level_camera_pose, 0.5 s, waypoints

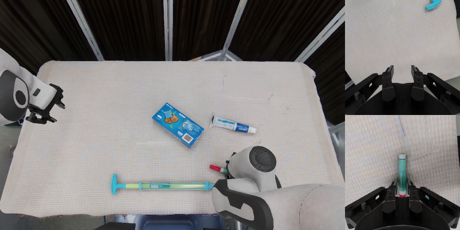R 237 843 83, 0 100 0, -30 0 -95, 23. L -399 644 262, 0 100 0, -36 0 -93, 44. Camera 870, 1 93 37, 100 -1 0
R559711271500600500470500405023 L400661315500600500464500407044

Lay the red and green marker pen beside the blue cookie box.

R559710270500600500470500405000 L400661316500600500464500407044
